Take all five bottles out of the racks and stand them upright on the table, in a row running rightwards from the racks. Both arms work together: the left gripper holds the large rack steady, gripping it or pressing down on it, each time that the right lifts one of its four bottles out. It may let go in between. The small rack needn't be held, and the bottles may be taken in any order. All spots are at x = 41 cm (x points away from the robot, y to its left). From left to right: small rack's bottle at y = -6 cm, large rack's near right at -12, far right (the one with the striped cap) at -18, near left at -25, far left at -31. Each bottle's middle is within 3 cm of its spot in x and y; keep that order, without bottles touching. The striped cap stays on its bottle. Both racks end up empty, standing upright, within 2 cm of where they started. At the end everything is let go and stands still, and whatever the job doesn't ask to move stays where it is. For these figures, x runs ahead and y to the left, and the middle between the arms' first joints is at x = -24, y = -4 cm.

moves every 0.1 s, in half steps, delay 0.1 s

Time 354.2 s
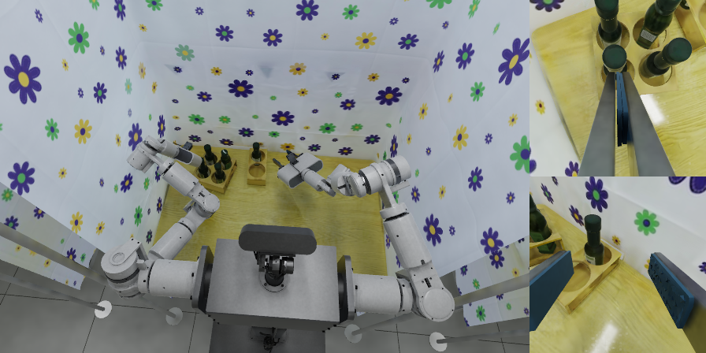C559 R513777442455542579585493552060e565679353 L427774435518591538589501455000e452741367

R443546518507516517500 L500506496
R461528513505508510500e508566525 L502506496e480526502
R476522506503504508500e512546519 L502506498e472532502
R492514503 L500506498
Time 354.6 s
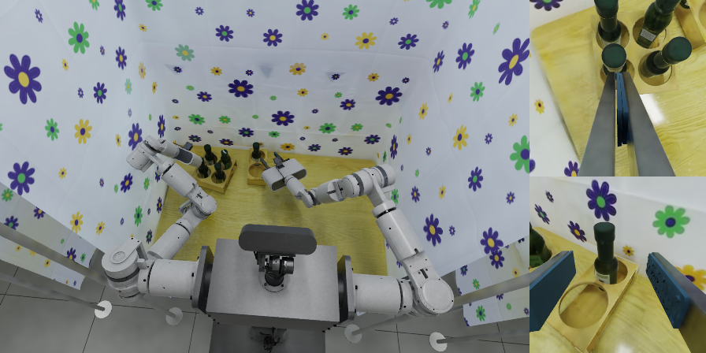C559 R504783446457535584589499546058e566694360 L427775435518591538589501455000e449744367

R500510498
R500504498
R500504498
R500504498
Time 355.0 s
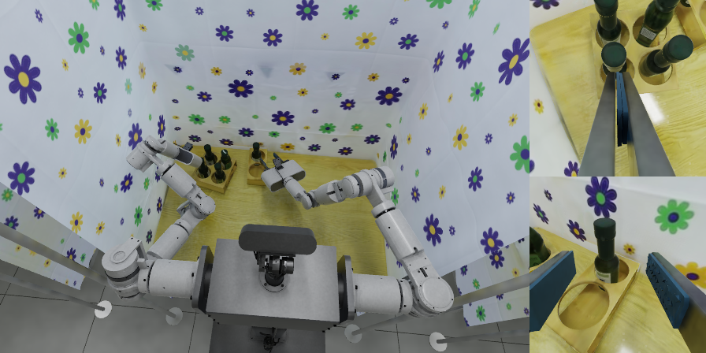C559 R504784445457535583589500545058e566696361 L427775435518591537589501455000e448745368

R500504498
hold
hold
hold
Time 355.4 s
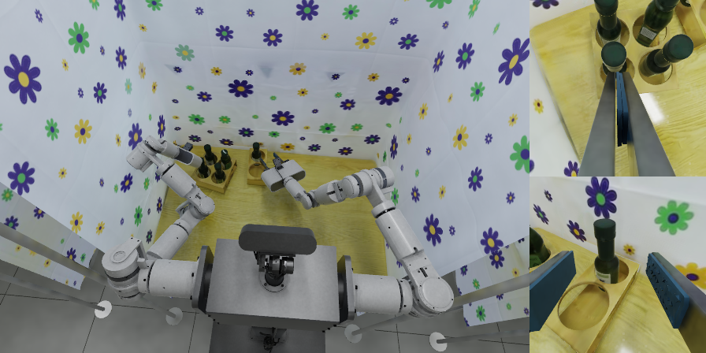C559 R504784445457535584589500545058e567698362 L427775435518591537589501455000e447746368

hold
R487510519500496500500
R475520536500492500500
R464532549498488500500
R456540560498484500500e540588527
R460538559500486500500e536596521
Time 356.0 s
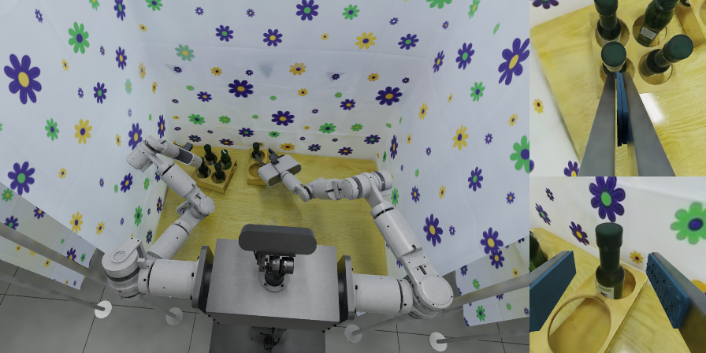C559 R495788456450534579584500554058e569708363 L427775435518591537589501455000e447746368

R470538554500492500500
R471528542
R474524532
R485514515498498498460
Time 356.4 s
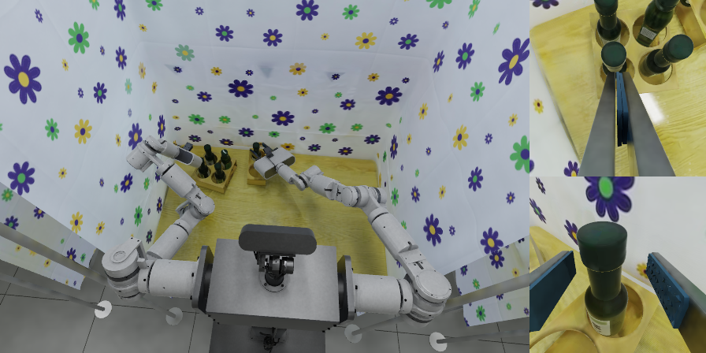C559 R490794467447534578583500556058e571723365 L427775435518591537589501455000e447746368

R496508500500498498460
R500500498500500500469
R500500500500500500482
R500500500500500500486
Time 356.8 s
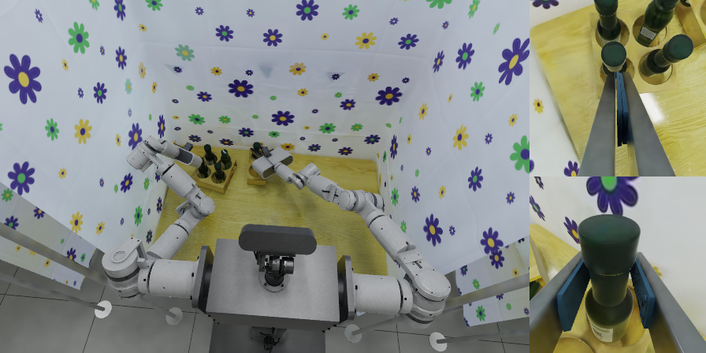C559 R490795466447535577582500557031e570726364 L427775435518591537589501455000e447746368

R500502500500500500486
R500498500500500500486
hold
hold
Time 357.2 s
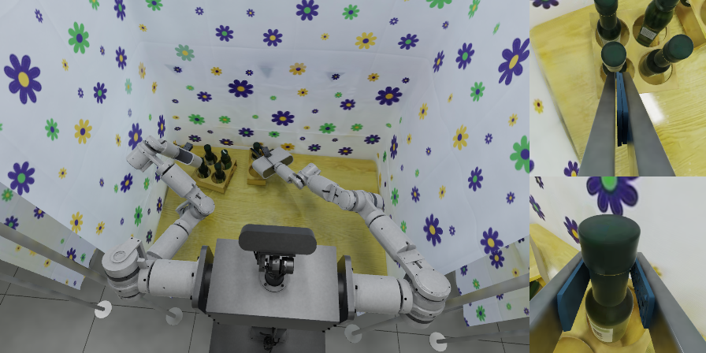C559 R490795466447535577582499557031e570726364 L427775435518591537589501455000e447746367

hold
hold
R504476504 L524502496502502498517
R511452509 L548506492504504498517
R509422507 L567510489506506498534
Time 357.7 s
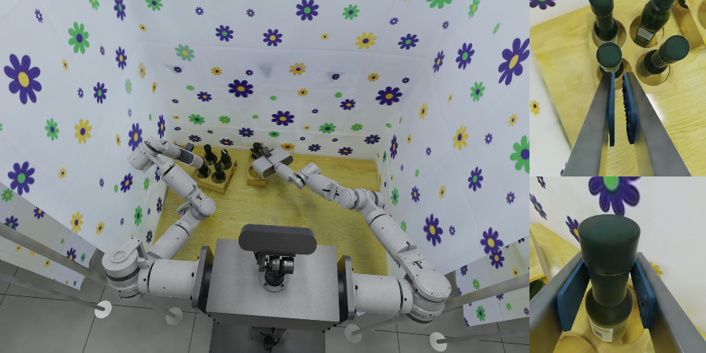C559 R490792466447536577582500557031e571720364 L432776434520591538589500454017e449748365

R504400506 L575510488506508498523e519536466
R548424492502520500490 L569510489504508498529e506540473
R590460477502540500490 L555510490502506500517
R632488474502556500490e457422467 L530506494502504500507
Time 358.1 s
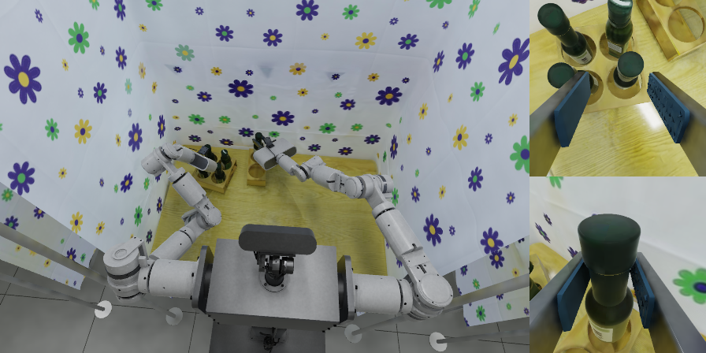C559 R497778464455536582588501548031e570704364 L445777432523589540587501450055e452753360

R648508470500562498490e481460483 L508502497e480520502
R613546479500544500490 Le467524509
R573584482500524502490
R537584489500510500490
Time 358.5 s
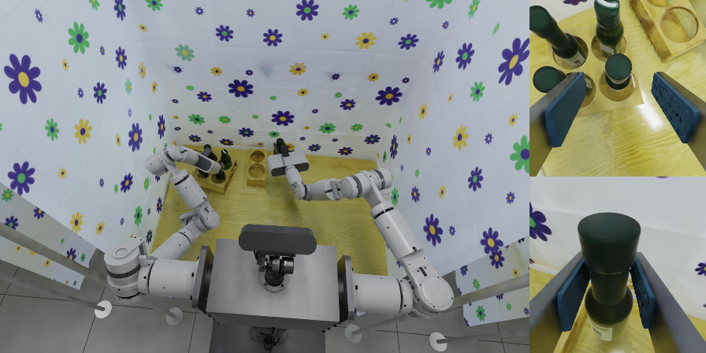C559 R520786459483535592598500518031e567702362 L447777432523588541586501449055e450756359

R514570495e528572520
R504542500e536554519 Le463522511
R506520502 Le455526514
R504510500 L496502498
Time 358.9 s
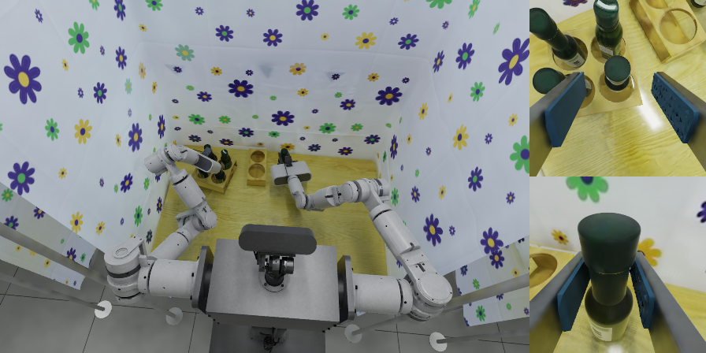C559 R522797459484535592599500517031e570713365 L446777432523588541586501449055e448758360

hold
hold
hold
hold
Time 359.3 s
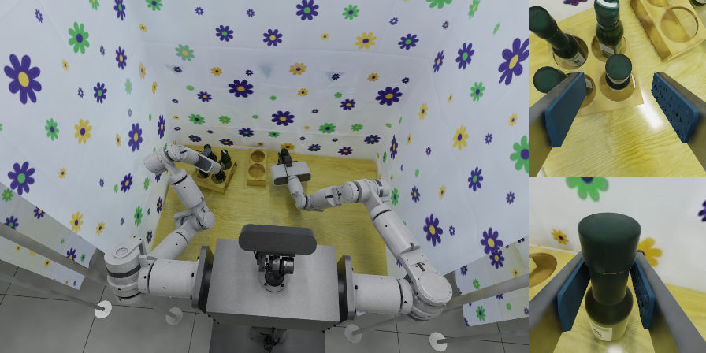C559 R522797459484535592599500517031e570713365 L447777432523588541586501449055e446759361

hold
hold
hold
hold
